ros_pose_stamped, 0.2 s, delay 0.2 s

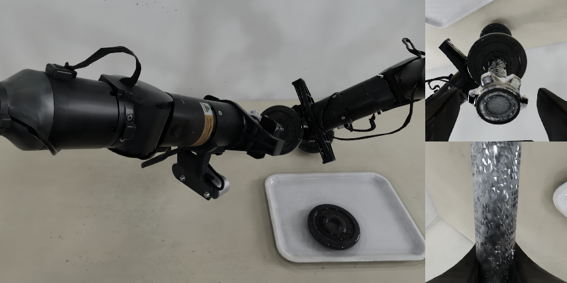R 447 -146 114, 17 77 -61, -79 -26 -55, 22. L 359 -71 205, 59 -60 -53, 68 73 -7, 75. Camera 7 -10 487, 75 0 -66, -2 -100 -2
right_pose: {position: {x: 0.4466, y: -0.1461, z: 0.1138}, orientation: {x: -0.784, y: 0.436, z: 0.127, w: 0.424}}
right_gripper: {position: 0.0217}
left_pose: {position: {x: 0.3587, y: -0.0714, z: 0.2050}, orientation: {x: 0.304, y: 0.821, z: -0.205, w: 0.438}}
left_gripper: {position: 0.0748}

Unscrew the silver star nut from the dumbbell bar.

right_pose: {position: {x: 0.4466, y: -0.1461, z: 0.1137}, orientation: {x: -0.784, y: 0.437, z: 0.127, w: 0.423}}
right_gripper: {position: 0.0000}
left_pose: {position: {x: 0.3566, y: -0.0743, z: 0.2061}, orientation: {x: 0.553, y: 0.679, z: -0.065, w: 0.478}}
left_gripper: {position: 0.0752}
